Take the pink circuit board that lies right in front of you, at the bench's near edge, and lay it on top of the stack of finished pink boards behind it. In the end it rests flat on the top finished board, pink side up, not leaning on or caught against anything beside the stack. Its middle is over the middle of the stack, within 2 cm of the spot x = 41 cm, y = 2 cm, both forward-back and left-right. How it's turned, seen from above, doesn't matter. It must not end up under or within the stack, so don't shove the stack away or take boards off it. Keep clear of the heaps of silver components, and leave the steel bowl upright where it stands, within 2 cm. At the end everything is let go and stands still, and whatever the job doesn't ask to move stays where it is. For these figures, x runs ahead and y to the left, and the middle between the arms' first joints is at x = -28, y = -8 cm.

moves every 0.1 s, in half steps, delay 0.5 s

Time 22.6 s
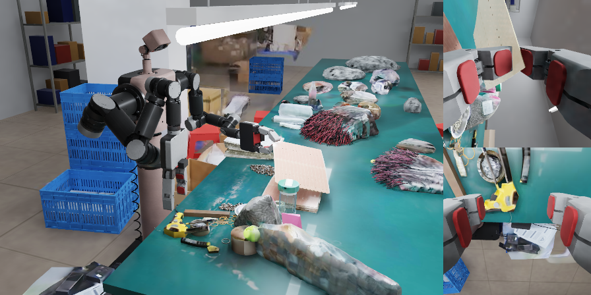C520 R459676582498600502468501405106e432623569 L567661694560488421492401508008e471667824

L494526508
L498516507
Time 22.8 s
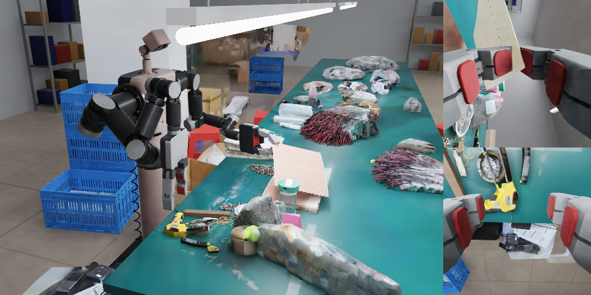C520 R459676582498600502468501405106e432623569 L567663694560489421493401508008e470668824

L496514508
L493520509
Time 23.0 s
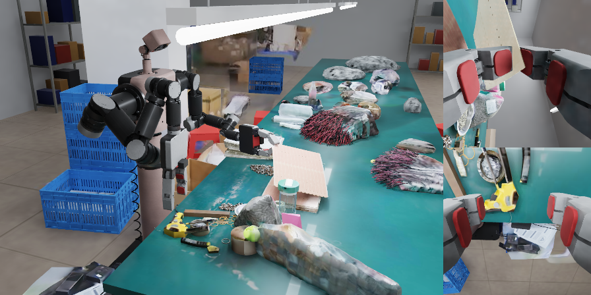C520 R459676582498600502468501405106e432623569 L567664695560489421493401508008e469668824

L496520508
L496518506505498502500
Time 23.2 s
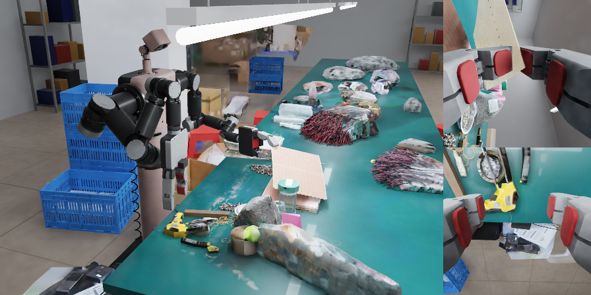C520 R459676582498600502468501405106e432623569 L566667696560489421493401508008e468669824

L494522506508498506500
L492524507506502506500
